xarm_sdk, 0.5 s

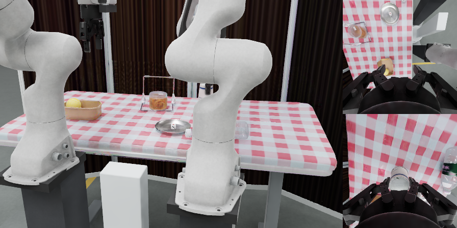R 556 -134 122, 0 2 -100, -94 -35 0, 58. L 321 249 310, -4 0 -100, -100 -1 4, 85. Camera -840 -367 518, 91 25 -34, 27 -96 0
right.set_servo_cartesian([556.0, -133.9, 121.7, -179.9, 0.9, -69.5])
right.set_gripper_position(580)
left.set_servo_cartesian([321.0, 249.0, 310.0, 177.6, 0.1, -89.4])
left.set_gripper_position(850)

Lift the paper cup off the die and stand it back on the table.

right.set_servo_cartesian([558.0, -133.9, 77.4, -180.1, 0.5, -69.6])
